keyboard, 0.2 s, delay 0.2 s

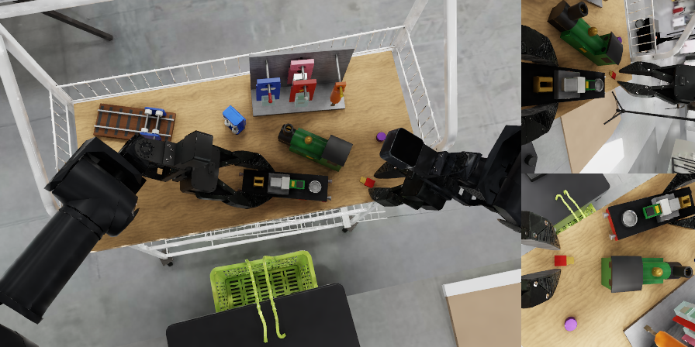R 218 906 197, -38 91 17, 40 -1 92, 27. L 16 899 194, 86 50 -8, -9 -1 -100, 48. Camera 979, 0 97 23, 100 0 0

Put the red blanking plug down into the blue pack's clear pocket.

R> f1 q1 x27 L> x43
